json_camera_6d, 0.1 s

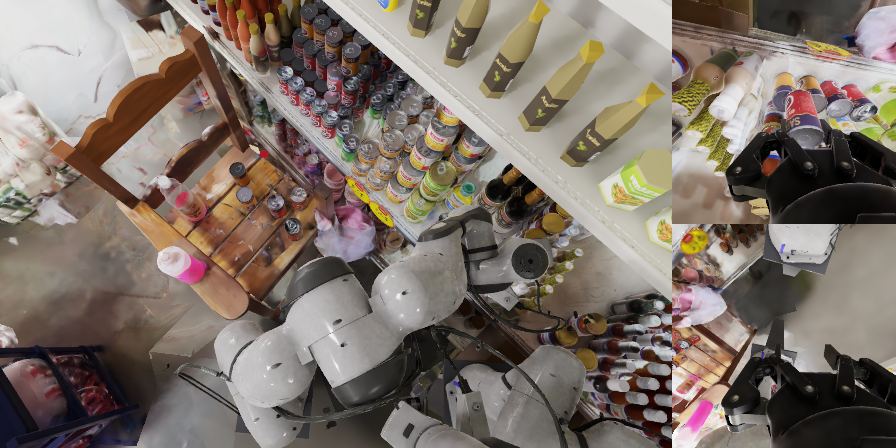R 139 411 792, -9 31 95, 13 95 -30, 72. L 433 82 1089, 20 3 98, -79 -59 18, 56. Camera 1335, 0 -30 -95
{"right": {"position": [0.139, 0.411, 0.792], "rotation": [0.988, -0.093, 0.127, 0.128, 0.945, -0.300], "gripper": 0.072}, "left": {"position": [0.433, 0.082, 1.089], "rotation": [-0.588, 0.804, 0.089, -0.785, -0.593, 0.177], "gripper": 0.056}}

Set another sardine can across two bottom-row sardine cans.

{"right": {"position": [0.139, 0.411, 0.792], "rotation": [0.987, -0.093, 0.128, 0.128, 0.945, -0.301], "gripper": 0.071}, "left": {"position": [0.434, 0.078, 1.092], "rotation": [-0.598, 0.795, 0.103, -0.777, -0.606, 0.171], "gripper": 0.016}}
